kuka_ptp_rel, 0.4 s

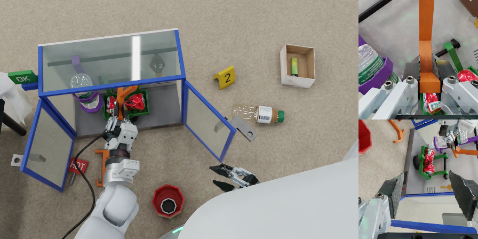R joints 12 52 -135 114 12 -21 72, 270 -72 238, 63 67 -39, 51 2 86, 55. L joints 58 -64 11 -81 5 -7 -29, 539 125 219, 97 -20 -11, -23 -84 -50, 14. Camera 103 66 1172, 34 -9 -94, -25 -97 0

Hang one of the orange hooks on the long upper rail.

R: PTP_REL {A1 -0.60, A2 -2.61, A3 1.95, A4 0.18, A5 -2.89, A6 -0.48, A7 -2.89}
R: GRIP(55.8)
L: PTP_REL {A1 0.46, A2 -5.54, A3 -7.96, A4 -4.25, A5 -20.37, A6 6.17, A7 6.66}
L: GRIP(0.0)
